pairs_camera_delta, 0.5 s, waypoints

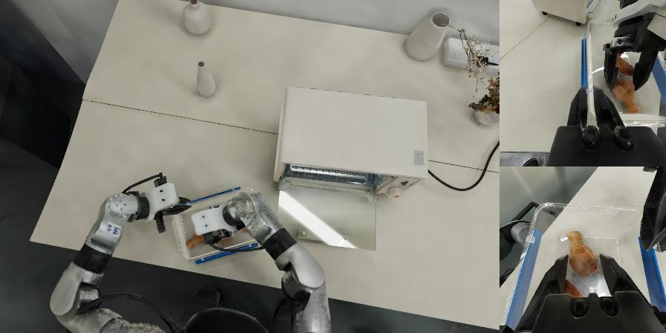R -107 158 894, -67 45 60, -36 -89 27, 44. L -148 90 878, 74 1 67, 28 91 -32, 7. Camera 928, 0 -29 -96

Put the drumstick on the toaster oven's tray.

R: position x=+2 y=+0 z=-8 rotation rx=-0.3 ry=+0.3 rz=+0.0 grip=-44 | L: position x=+0 y=+1 z=+1 rotation rx=+0.2 ry=+0.0 rz=-0.2 grip=-7
